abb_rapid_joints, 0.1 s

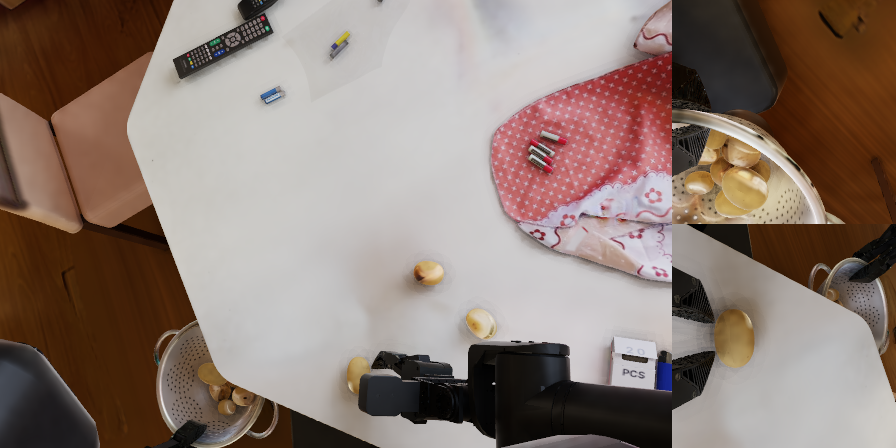R joints -8 -54 85 -109 -10 15 -2, 80 -47 20, 11 64 -76, 99 -17 0, 28. L joints 51 27 2 -79 98 19 -3, 2 324 -78, 38 -23 -90, 85 -29 43, 12. Camera 130 -228 915, 23 24 -94, -9 -96 -26
T_ROB_R: MoveAbsJ [-8.1,-53.8,85.3,-109.4,-10.4,14.9,-1.9], vmax, fine, tool0;
T_ROB_R: g_MoveTo 27.7;
T_ROB_L: MoveAbsJ [50.7,26.6,1.7,-79.4,98.5,19.0,-3.1], vmax, fine, tool0;
T_ROB_L: g_MoveTo 11.9;

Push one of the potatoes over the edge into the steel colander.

T_ROB_R: MoveAbsJ [-9.1,-49.0,84.9,-109.6,-10.8,19.9,-2.1], vmax, fine, tool0;
T_ROB_R: g_MoveTo 27.5;
T_ROB_L: g_MoveTo 0.0;
